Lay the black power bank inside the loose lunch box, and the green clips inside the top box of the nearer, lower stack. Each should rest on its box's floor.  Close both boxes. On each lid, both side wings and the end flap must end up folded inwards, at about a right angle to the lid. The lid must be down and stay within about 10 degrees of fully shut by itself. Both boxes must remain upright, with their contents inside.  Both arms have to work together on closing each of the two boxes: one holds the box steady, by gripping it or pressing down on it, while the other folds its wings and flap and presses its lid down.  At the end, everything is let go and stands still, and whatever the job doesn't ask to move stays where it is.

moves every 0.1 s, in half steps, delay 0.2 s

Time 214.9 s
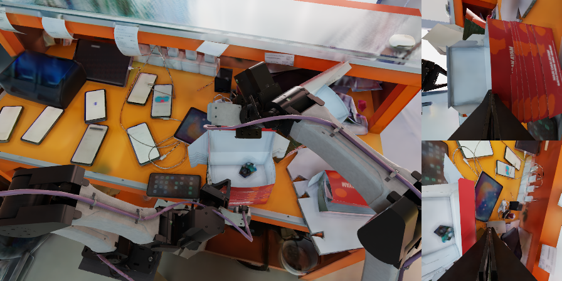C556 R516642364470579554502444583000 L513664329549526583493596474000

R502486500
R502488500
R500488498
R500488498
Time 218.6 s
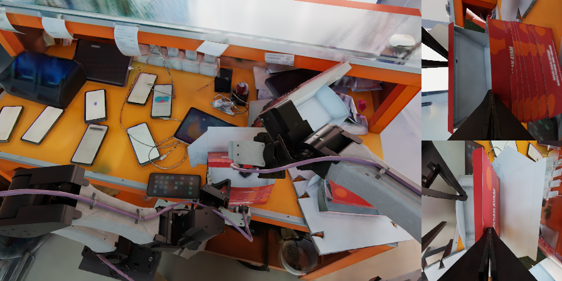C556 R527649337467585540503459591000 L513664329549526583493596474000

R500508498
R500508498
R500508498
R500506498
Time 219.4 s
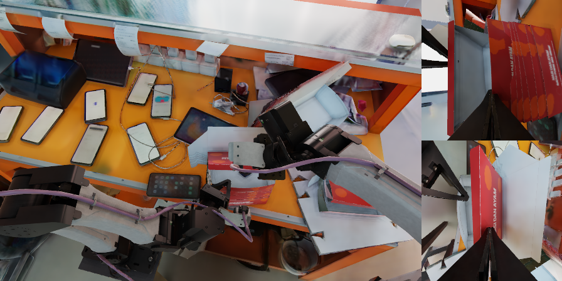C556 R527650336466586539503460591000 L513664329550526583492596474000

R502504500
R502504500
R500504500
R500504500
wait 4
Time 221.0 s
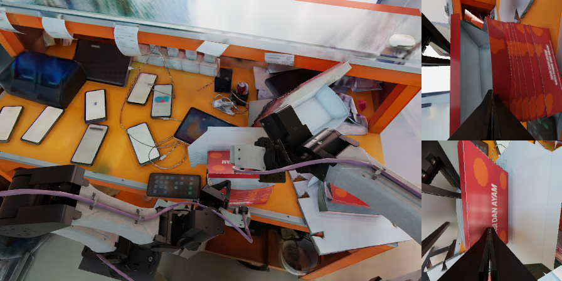C556 R527653336465586537504462592000 L513665328550527582491596474000

R510508483494498497500 L517484488521484491500
R510508485494498497500 L520484485519488489500
R508508485494498497500 L524484481515494490500
R509508489496498497500 L528486480515496490500
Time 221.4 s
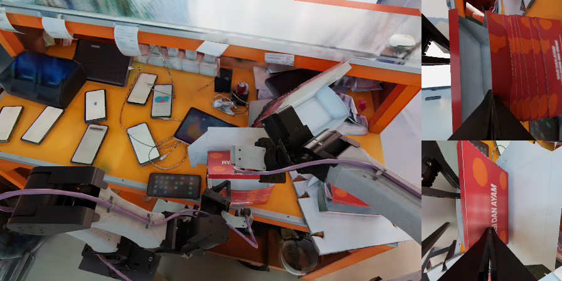C556 R527653335464586537504462593000 L513664328542518589493598483000

R509508491 L531486478515498488500
R507508495 L532486480509502489500
R508508497 L528492484505506489500
R508508499 L526498486501508492500
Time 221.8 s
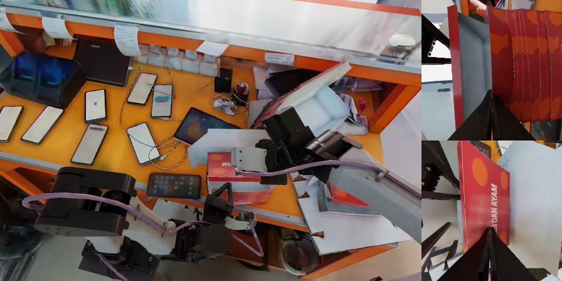C556 R528653334463586535502463593000 L513664326536509593495600492000

R506508499 L523496489499508492500
R506508499 L523496489497510492500
R506508499 L523496489497510494500
R506508499 L523496489497510494500
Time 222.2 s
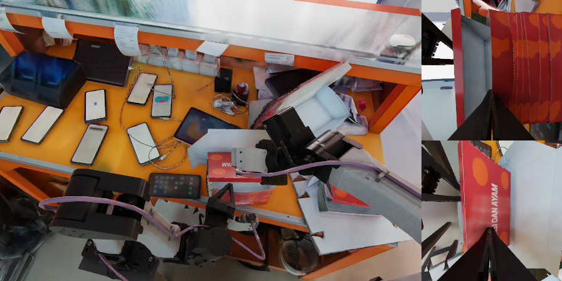C556 R528653334464586535502463593000 L514664326536508593496600493000

R506506499 L523496489497510494500
R504506499 L523496489497510494500
R504506499 L523496489497510494500
R504506499 L523496489497510494500
R504506499 L523496489497510494500
R504506499 L523496489497510494500
R504504499 L523496489497510494500
R502504498 L519496493497508496500
R502504498 L516496498497508496500
R502504498 L512494500497506496500
R502504500 L508494503500506498500
R502504500 L507494505
R502504500 L503492508500504498500
R502504500 L502492512
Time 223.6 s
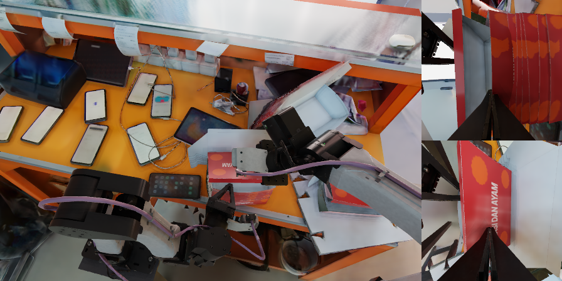C556 R528654334464587535502464593000 L514664326537508593495600493000

R500504498 L502490514
R500504498 L502490518
R497504496 L500490518
R495504495 L502490516
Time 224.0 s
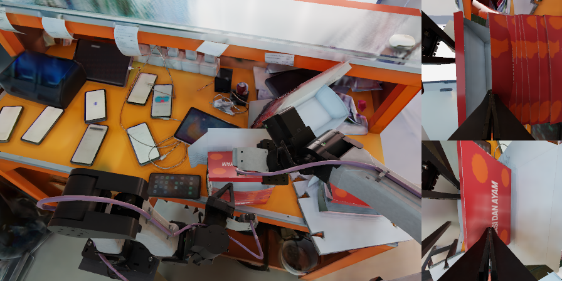C556 R529654334466587536503463593000 L514664327538508592495600493000

R493504493 L501490510
R493502493 L501490510
R493502493 L501490510
R493502493 L501490510
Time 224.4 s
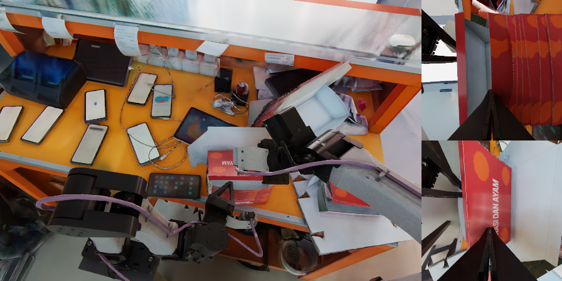C556 R529654334466587536503463593000 L514664327538509592494600493000

R493502493 L501490510
R495502495 L501490510
R496502497 L501490510
R496502497 L501486508
R496502497 L501480504
R496500497 L500476502
R496498499 L500472500499496494500
R484474518510500511500 L502472502499496490500
R481470523514500512500 L502470502500496488500
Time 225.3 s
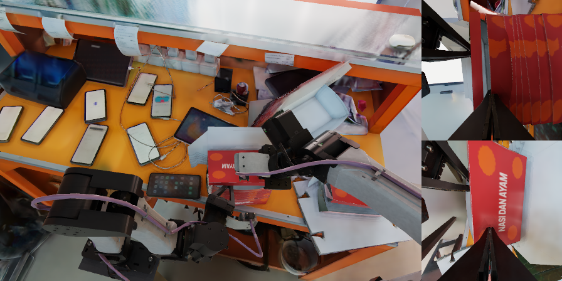C556 R532658331470591530501469595000 L514664327540510591491599493000

R483470520511500511500 L503470504500494486500
R483472520511500511500 L504470501500494484500
R485472522511500509500 L504470501500494484500
R487474520511502509500 L504468503500494484500
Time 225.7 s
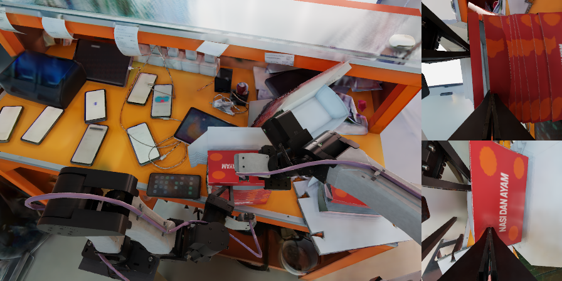C556 R531658331469590529501470595000 L514664327540511591489599492000

R490478517511502507500 L503470504500494484500
R495486511506502503500 L504470503500496484500
R499490506 L506474501500498486500
R502492502 L504482499501498490500
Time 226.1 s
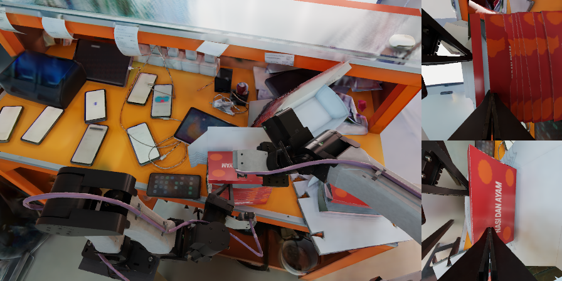C556 R529656333466588533502466594000 L514663327538510592491599492000

R504496499 L504488499501500492500
R504498499 L502492500
R504500499
R504498499
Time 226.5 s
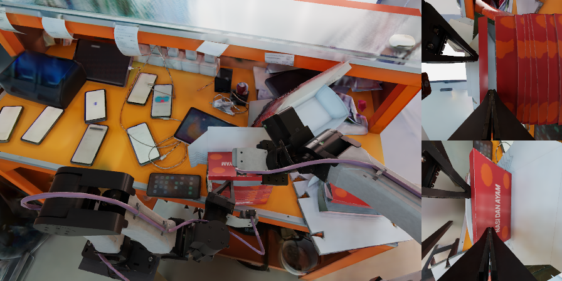C556 R529655334465588534503465594000 L514660327538508592497600492000

R504500499 L502504500
R504500497 L500506500
L500506500
L500508500
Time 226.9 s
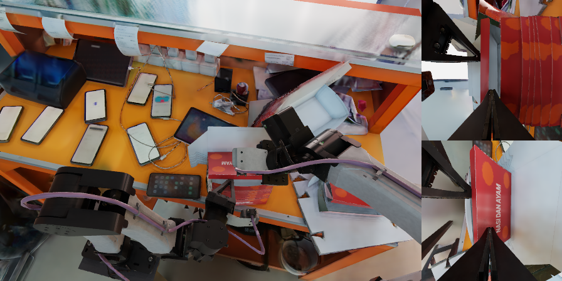C556 R529655334466588534503465594000 L514660327538507592498600493000

L500508500
L500508500
L500508500
L500506500
